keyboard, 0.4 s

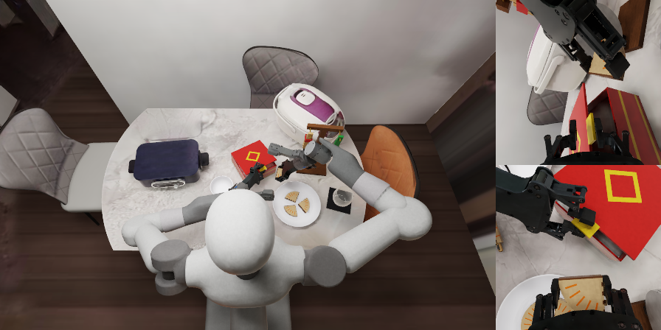R 138 1049 518, -45 88 13, 27 0 96, 54. L 57 1064 544, 58 25 77, 22 87 -44, 23. Camera 1202, -1 88 47, 100 1 0

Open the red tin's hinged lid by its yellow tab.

R> a24 f6 w12 e8 x5 L> a26 r68 w48 k21 l11 x1
